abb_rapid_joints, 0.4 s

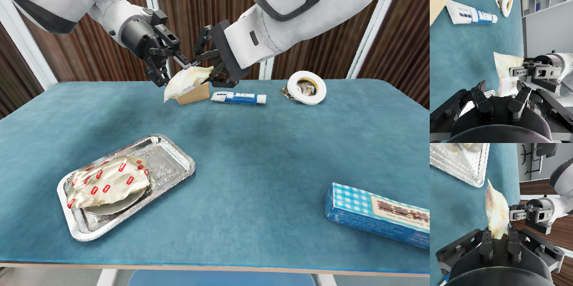R joints 6 14 17 -132 115 149 80, 539 41 159, 42 73 -54, 26 48 84, 30. L joints 11 33 -11 -102 -41 97 5, 530 86 149, -42 -72 -55, -28 -47 84, 74. Camera 82 -22 335, 75 5 -66, 4 -100 -3
T_ROB_R: MoveAbsJ [6.0,13.9,16.5,-132.0,114.6,148.6,79.8], vmax, fine, tool0;
T_ROB_R: g_MoveTo 30.0;
T_ROB_L: MoveAbsJ [10.5,33.2,-10.8,-102.3,-40.9,97.3,4.8], vmax, fine, tool0;
T_ROB_L: g_MoveTo 74.5;

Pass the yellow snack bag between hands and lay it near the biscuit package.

T_ROB_R: MoveAbsJ [4.6,12.9,15.7,-133.8,111.1,146.2,81.3], vmax, fine, tool0;
T_ROB_R: g_MoveTo 30.1;
T_ROB_L: MoveAbsJ [13.6,32.6,-9.0,-97.4,-38.7,89.9,4.5], vmax, fine, tool0;
